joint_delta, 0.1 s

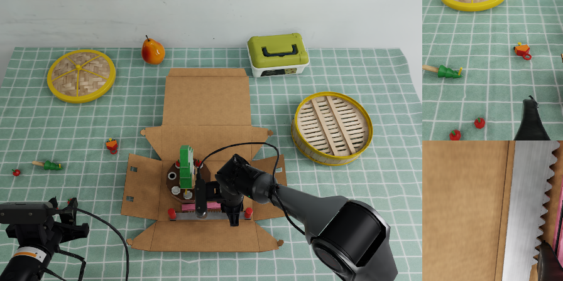R joints 44 111 -69 -2 53 -48, 257 -56 15, 2 -2 -100, 100 7 2, 20. L joints 1 24 -25 -1 35 2, 200 299 204, 85 0 -52, 0 -100 -1, 35. Camera 0 -3 851, 47 0 -88, 0 -100 0

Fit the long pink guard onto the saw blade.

R500495493501514495510 L500500500500500500501
